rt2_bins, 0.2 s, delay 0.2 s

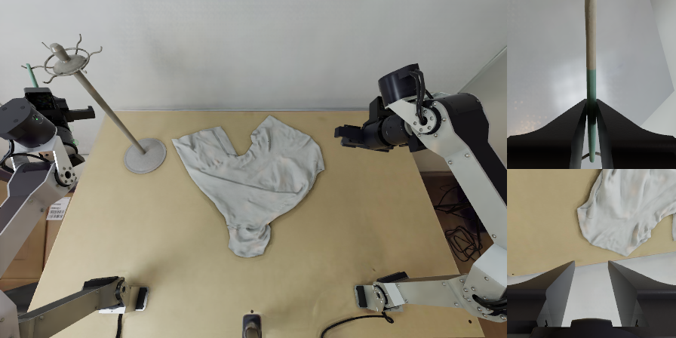R 353 -253 240, 41 11 -90, 5 99 15, 41. L 416 478 343, 82 57 0, -52 74 43, 8. Camera 41 3 702, 46 -1 -89, 0 -100 1

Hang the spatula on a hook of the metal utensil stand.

0 128 128 128 128 128 128 132 131 125 126 112 119 123 255
